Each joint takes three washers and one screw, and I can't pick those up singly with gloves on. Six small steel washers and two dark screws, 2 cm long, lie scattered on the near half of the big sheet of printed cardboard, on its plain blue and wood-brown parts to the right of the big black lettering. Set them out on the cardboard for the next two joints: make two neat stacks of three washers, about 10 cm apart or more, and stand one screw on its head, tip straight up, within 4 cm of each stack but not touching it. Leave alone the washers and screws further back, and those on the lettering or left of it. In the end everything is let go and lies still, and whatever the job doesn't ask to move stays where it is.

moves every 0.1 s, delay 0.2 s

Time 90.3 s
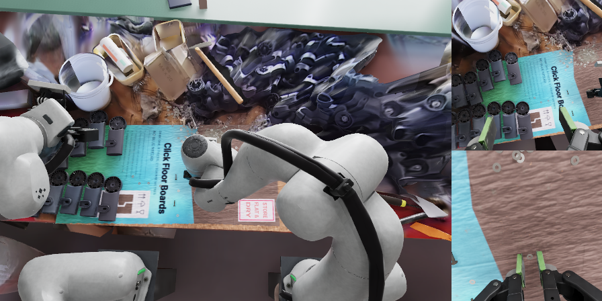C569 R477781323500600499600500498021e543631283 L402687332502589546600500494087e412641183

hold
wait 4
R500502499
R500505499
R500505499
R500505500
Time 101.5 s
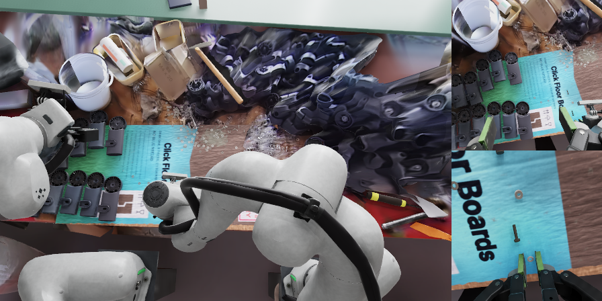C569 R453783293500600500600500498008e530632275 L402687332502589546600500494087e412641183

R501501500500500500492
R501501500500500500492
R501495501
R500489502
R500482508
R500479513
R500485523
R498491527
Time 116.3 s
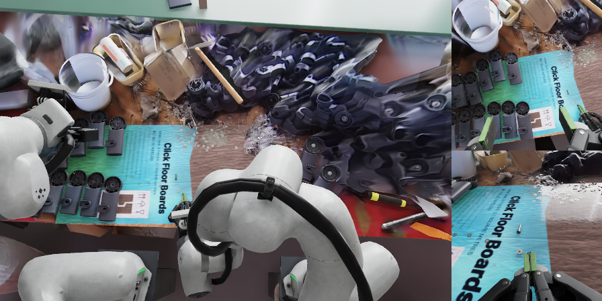C569 R458779310478538590597500524003e518647282 L402687332502589546600500494087e412641183

R501504501
R501503501
R500500500
hold
hold
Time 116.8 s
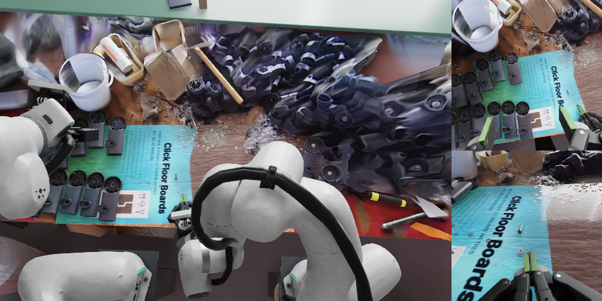C569 R457779310478537590597500524003e519650286 L402687332502589546600500494087e412641183

hold
hold
R500500500500500500514
R500500500500500500514
R500500500500500500513e504506509
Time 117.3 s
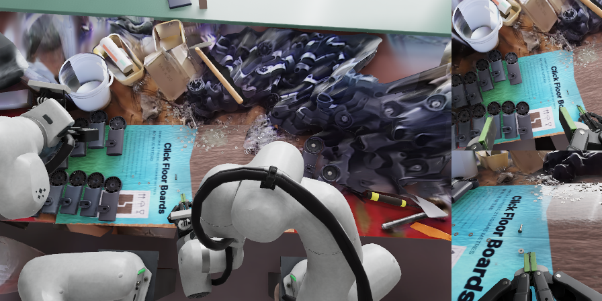C569 R457779310478538590597500524004e519650286 L402687332502589546600500494087e412641183

Re504506509
hold
hold
R498499498
hold
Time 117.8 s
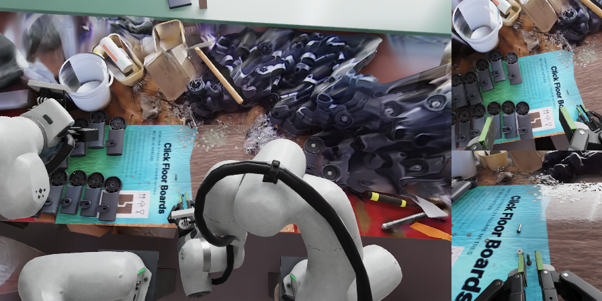C569 R457780310478538590597500524017e520651288 L402687332502589546600500494087e412641183

hold
hold
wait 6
R500487502
R500474503
R499469505494501498500
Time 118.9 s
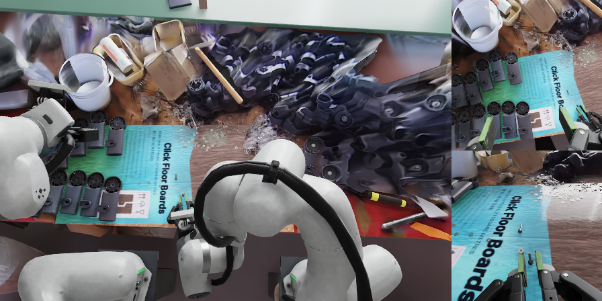C569 R457778310478537590597500524017e523648288 L402687332502589546600500494087e412641183

R499474506486501496500e543468500
R497483509482502496500e546475506
R500488511481502496500
R498495506482502496500
R495492504482502496500
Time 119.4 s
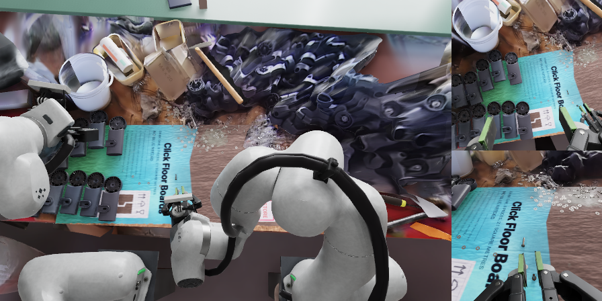C569 R457768314482558580598501521017e538637287 L402687332502589546600500494087e412641183

R497496506482502495500
R498498507481502496500
R497499506481502496500
R496500505481501496500
R496501506481502497500
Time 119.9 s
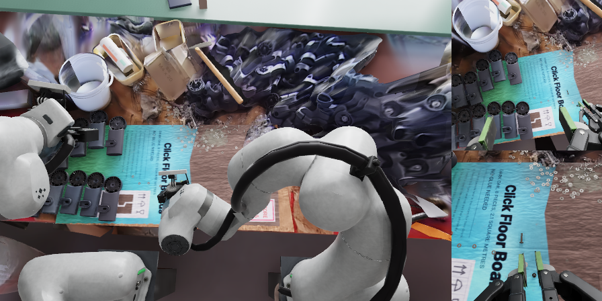C569 R455765318489581557598501517017e550635289 L402687332502589546600500494087e412641183

R496502506481502497500
R496503505481501497500
R495503505481501497500
R496503506481502497500
R496503506482502496500e503521518
